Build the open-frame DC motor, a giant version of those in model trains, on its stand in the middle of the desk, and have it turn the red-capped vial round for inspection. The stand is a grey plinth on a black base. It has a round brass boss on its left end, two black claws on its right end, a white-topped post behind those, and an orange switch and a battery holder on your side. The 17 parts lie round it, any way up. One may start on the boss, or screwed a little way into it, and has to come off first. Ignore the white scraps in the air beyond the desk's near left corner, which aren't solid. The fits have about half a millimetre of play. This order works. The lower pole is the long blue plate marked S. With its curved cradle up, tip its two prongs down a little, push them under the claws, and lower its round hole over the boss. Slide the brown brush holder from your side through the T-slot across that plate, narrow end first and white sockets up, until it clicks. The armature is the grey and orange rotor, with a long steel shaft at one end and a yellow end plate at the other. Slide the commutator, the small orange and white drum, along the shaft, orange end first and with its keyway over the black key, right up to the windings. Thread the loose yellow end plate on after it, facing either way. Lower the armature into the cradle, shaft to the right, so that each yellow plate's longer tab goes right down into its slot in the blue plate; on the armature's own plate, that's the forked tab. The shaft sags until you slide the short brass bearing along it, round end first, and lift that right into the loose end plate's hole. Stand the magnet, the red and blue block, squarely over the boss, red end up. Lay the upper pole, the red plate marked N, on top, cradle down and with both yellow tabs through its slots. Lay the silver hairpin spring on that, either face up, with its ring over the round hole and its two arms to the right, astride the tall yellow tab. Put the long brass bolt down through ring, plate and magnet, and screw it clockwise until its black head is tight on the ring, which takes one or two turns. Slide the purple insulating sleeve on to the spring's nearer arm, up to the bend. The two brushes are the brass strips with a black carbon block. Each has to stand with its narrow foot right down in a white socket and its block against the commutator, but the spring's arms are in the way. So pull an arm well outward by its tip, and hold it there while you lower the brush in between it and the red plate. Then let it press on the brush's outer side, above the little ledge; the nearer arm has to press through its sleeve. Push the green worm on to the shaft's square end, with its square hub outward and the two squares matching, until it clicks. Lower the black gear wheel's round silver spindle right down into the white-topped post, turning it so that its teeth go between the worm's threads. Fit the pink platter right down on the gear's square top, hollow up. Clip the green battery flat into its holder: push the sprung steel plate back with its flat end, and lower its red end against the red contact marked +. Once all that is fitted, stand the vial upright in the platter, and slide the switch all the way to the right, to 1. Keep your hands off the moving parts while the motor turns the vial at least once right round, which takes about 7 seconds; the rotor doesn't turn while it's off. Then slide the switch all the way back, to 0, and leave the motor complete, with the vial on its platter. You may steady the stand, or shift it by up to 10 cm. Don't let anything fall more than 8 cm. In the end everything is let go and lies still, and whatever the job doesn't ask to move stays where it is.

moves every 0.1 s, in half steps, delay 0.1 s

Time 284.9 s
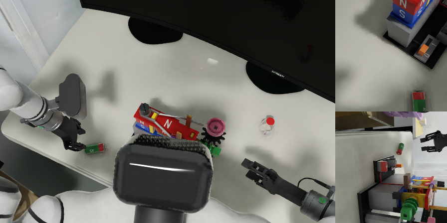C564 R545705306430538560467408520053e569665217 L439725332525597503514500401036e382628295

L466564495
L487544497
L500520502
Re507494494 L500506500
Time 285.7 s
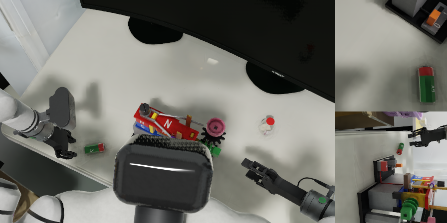C564 R545705306430538560467408520053e570665217 L434735331525597503516499401036e382634291

hold
hold
hold
L523506503
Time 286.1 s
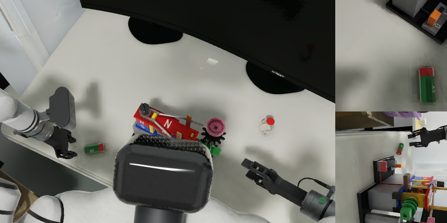C564 R545705306429538560467408520053e570665217 L434735331525597503516499401036e383635292

L546510507
L555510507502502498500
L546510507
L533508503
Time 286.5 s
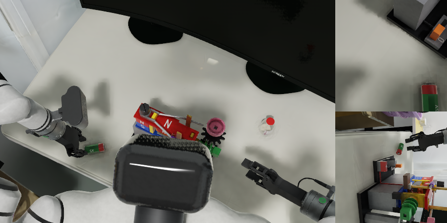C564 R545705306429538560467408520053e570665217 L443737333526597504516499401036e385638295

L523512501
L514518499
L510518500
L509510502
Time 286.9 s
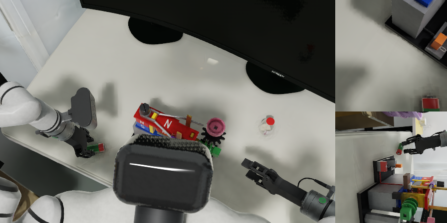C564 R545705306429538560467408520053e570665217 L446740333526597503516499401036e388641297

L504508501
L504512499
L504516499
L504516501
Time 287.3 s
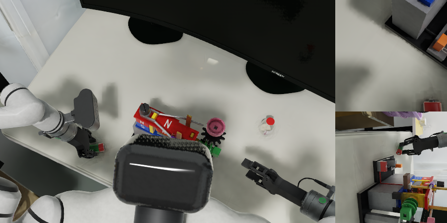C564 R545705306429538560467408520053e570665217 L447742333526597503516499401036e389642297

L502510500
L502502500
hold
hold
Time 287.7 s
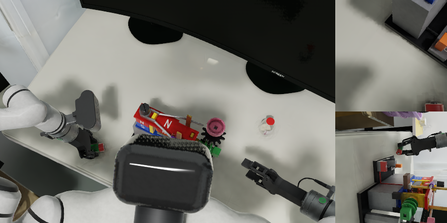C564 R545705306429538560467408520053e570665217 L447743333526597503516499401036e389643297

hold
L500500500500500500464
L500500500500500500464
L500500500500500500477
L500500500500500500478
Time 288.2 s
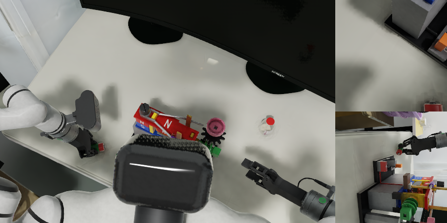C564 R545705306429538560467408520053e570665217 L447743333526597503516499401022e389643297

L500500500500500500478
L500500500500500500478
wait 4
L500486500
L500470500
L527448492501510494490
L554436483500520488490
L590446473497536478490
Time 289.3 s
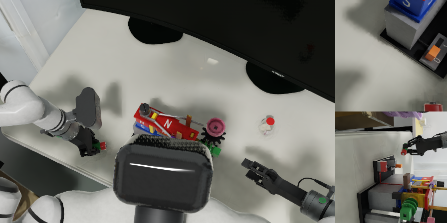C564 R545705306429538560467408520053e570665217 L454734331531595501509498400022e389641299

L612462467498546472490
L626472459499548465490
L630478459502548463490
L623488462502542463490e546560507
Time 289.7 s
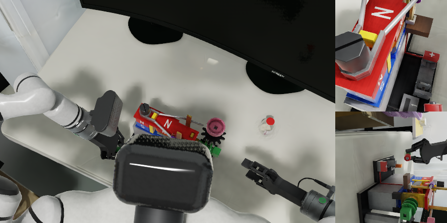C564 R545705306429538560467408520053e570665217 L477728323549586487473502404022e394644303

L619494463503538465490e553564501
L582506471501522477490
L549512482500508488490
L517512494
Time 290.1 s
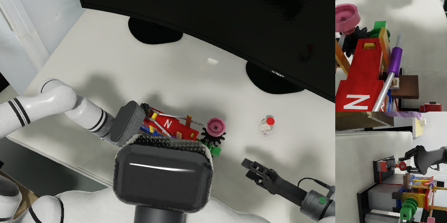C564 R545705306429538560467408520053e570665217 L493729318560577480457510410022e401653304

L507504496
hold
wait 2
L498512500
L496522501
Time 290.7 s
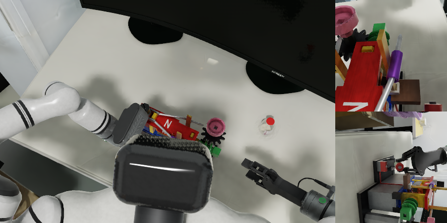C564 R545705306429538560467408520053e570665217 L494730318560577479457510411022e403654304

L496524499
L500520500
L500516500
L496508501
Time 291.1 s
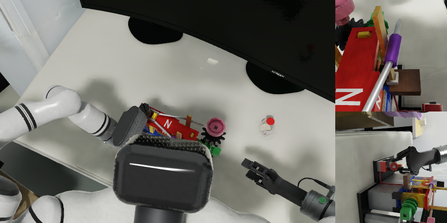C564 R545705306429538560467408520053e570665217 L493735319560577479457510410022e404656303

L491504504
L487502507
L485500507
L489500504
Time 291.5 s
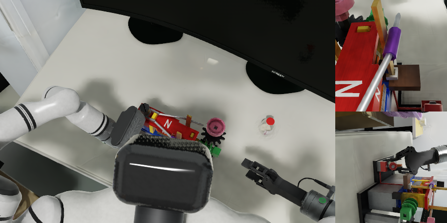C564 R545705306429538560467408520053e570665217 L492735319561577479457510410022e404656302

L493502504
L495502503
L495502503
L495502503
L495502503
L496502501
L496502501
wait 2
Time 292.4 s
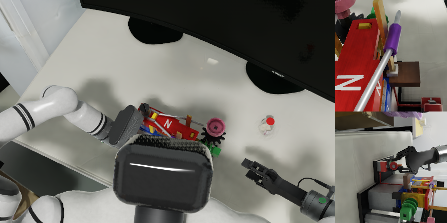C564 R545705306429538560467408520053e570665217 L491735319560577479457510410022e403656303

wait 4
L500502500501500506490
L500504500504500511490
L500504502509502512490
L500506502509502512490
L500506502509500512490
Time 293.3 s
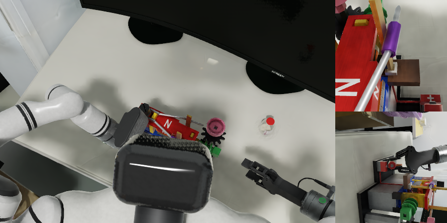C564 R545705306429538560467408520053e570665217 L491736319553583482457509410022e404654305

L500504502509500512490
L500504502509502514490
L500506502510504516490
L500508502511504516490
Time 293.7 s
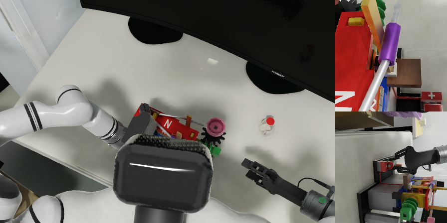C564 R545705306429538560467408520053e570665217 L490737320545589487456509411022e406653308

L500508502511502516490
L500508502510502516490
L500506500510502516490
L500506500510502516490
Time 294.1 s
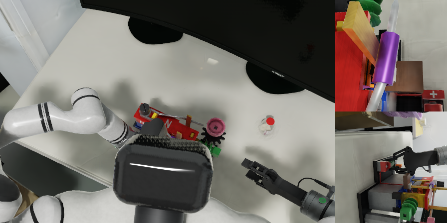C564 R545705306429538560467408520053e570665217 L490739320534594494455510411022e411653311

L500506500510504516490
L502504498500504512490
L504502497493502508490
L502502500491500506490
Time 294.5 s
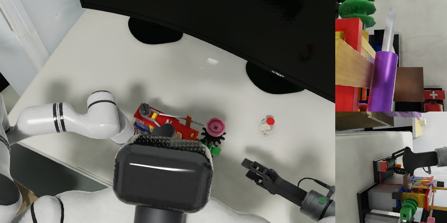C564 R545705306429538560467408520053e570665217 L490740320526596494453507412022e417653314

L502502500491500504490
L502502500495500503490
hold
hold
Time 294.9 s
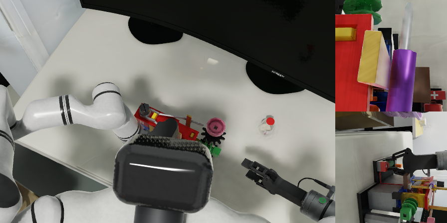C564 R545705306429538560467408520053e570665217 L490740320524597490453503412022e419653316

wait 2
L502502500500500500514
L502502500500500500507
L502502500500500500505
L507498492
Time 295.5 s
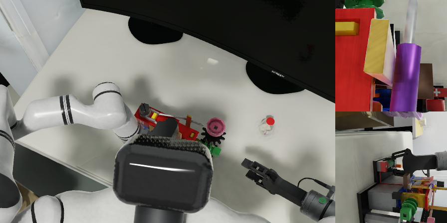C564 R545705306429538560467408520053e570665217 L490740321523597491453503412029e419653316

L507498492
L504498497
hold
hold
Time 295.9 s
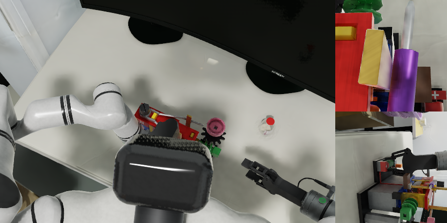C564 R545705306429538560467408520053e570665217 L490740320524597490453503412029e419652316

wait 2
R500502502501498494500 L498486500
R503504505501498485500 L495472503
R514512520501494467500 L484442510
R523518532500490453500 L474416512
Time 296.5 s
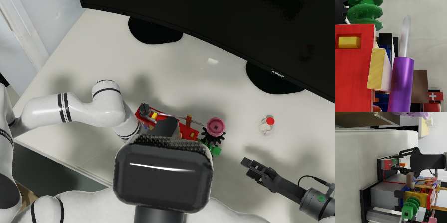C564 R546706308433546559456412519053e572664218 L490734320524596490453503412029e418649318

R533522550500486443500 L465404519501488504500
R539524561500482439500 L460402523499478506500
R545524570499476437500 L461436527498454511500
R546524576497474437500 L464472526495432515500
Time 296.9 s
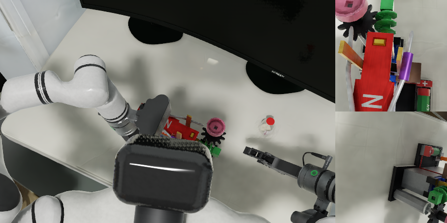C564 R554711319451571550423438513053e582663228 L484716324523597493471500404029e414642321

R549524580496470440500 L470498525497426513500e505514495
R547524580492468442500 L475508526498426511500e506526491
R550526582489470447500 L475522517496426509500
R546524582489468449500 L479528517498426509500
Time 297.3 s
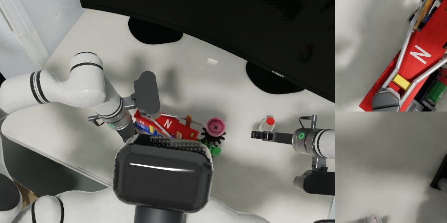C564 R564717334475589537404474497053e594660254 L478717329516599501528497404029e414644320

R543530577489470455500 L479538517500426508500
R535534572488474462500 L480542514501426506500
R523530550491484477500 L484540510503430504500
R505524532498492492500 L487536507502434502500
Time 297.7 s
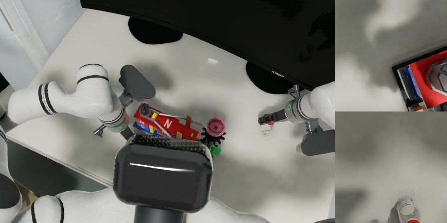C564 R571724347494596526402499481053e594655275 L474724333509599510574500433029e416650317

R500516512 L493524504500454500500
R496506503 L496514499500474500500e510528481
L498506498500488500500e507520486
L499504496
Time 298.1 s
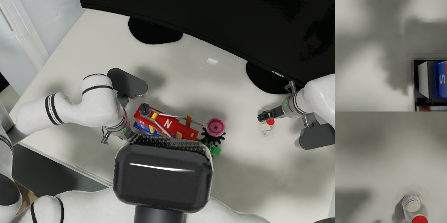C564 R572726349494596526402499481053e593655277 L473727333507599512588500452029e418655313

hold
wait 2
R500520492
R501534485
R502534481
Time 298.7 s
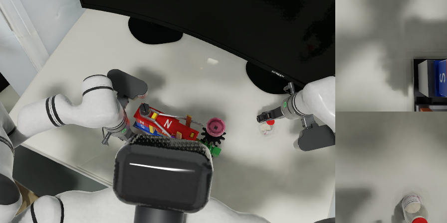C564 R571730348494596527402499480053e592656276 L473727333507599512588500452029e418656313

R502528491
R501526496
R500524498
R500516498
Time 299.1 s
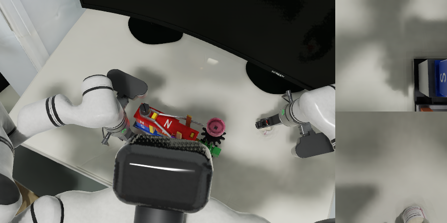C564 R572735347494596526402499480053e591658274 L473727333507599512588500452029e418656313

R500512500
R500512502
R500512502
R498512502
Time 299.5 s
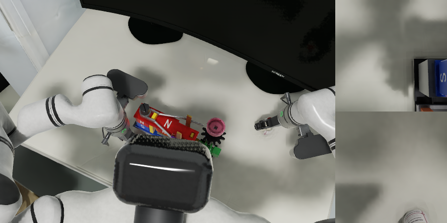C564 R572737347494596526402499480053e591659274 L473727333507599512588500452029e418656313

R499512504
R498508502
hold
hold
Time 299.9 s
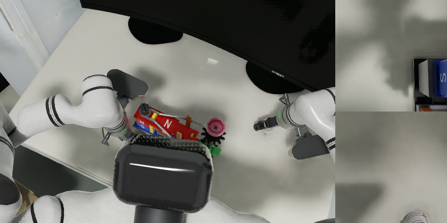C564 R571739347494596526402499480053e590659274 L473727333507599512588500452029e418656313

hold
hold
R500500500500500500460
R500500500500500500460
R500500500500500500460
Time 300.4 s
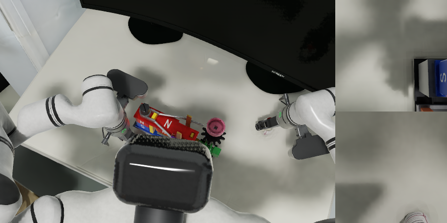C564 R572739347494596526402499480035e590660274 L473727333507599512588500452029e418656313

R500500500500500500465
R500500500500500500465
R500500500500500500465
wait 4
R500486500
R500472500
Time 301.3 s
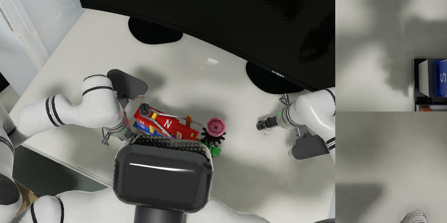C564 R571738347494596526402499480035e591659275 L473727333507599512588500452029e418656313

R491436498500494498490
R480410492500488498490
R459396488497464496490
R447396480492442493490
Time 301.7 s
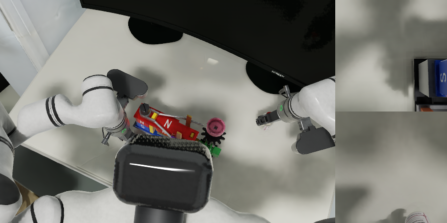C564 R566723345492597524405500467035e593653279 L473727333507599512588500452029e418656313

R434394479495430495490
R430398478495428497490
R425406475498424498490
R419412476498422500490
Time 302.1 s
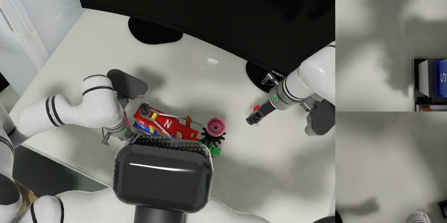C564 R551702340484598514436500423035e593642290 L473727333507599512588500452029e418656313

R419426472498422502490
R419436474501420506490
R425462475504428507490
R430486478504436507490
